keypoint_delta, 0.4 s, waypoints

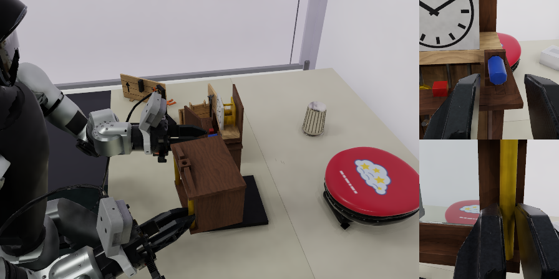R -36 413 344, 86 -23 45, 46 1 -89, 8. L -20 441 557, 100 3 4, 4 0 -100, 25. Camera 679, 0 63 78, 100 1 0

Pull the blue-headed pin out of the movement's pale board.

R503497497504496491495495505 L517497496500508520495507510
